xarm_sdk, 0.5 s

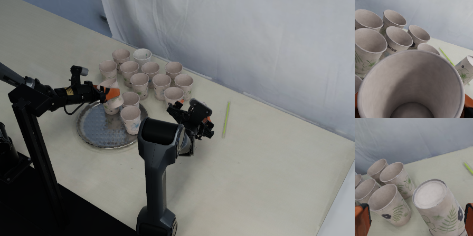R 418 -160 151, 89 34 -31, 18 -87 -45, 91. L 336 118 168, 86 -40 -33, -23 -86 45, 66. Camera -496 -666 1215, 59 36 -72, 53 -85 0
right.set_servo_cartesian([418.3, -160.5, 150.8, -124.4, -56.7, -38.9])
right.set_gripper_position(776)
left.set_servo_cartesian([336.5, 117.8, 168.0, 126.1, -56.1, 33.8])
left.set_gripper_position(561)

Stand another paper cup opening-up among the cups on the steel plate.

right.set_servo_cartesian([418.7, -161.9, 132.7, -155.0, -65.2, -10.6])
right.set_gripper_position(784)
left.set_servo_cartesian([324.6, 123.3, 150.6, 156.6, -63.5, 4.2])
left.set_gripper_position(516)
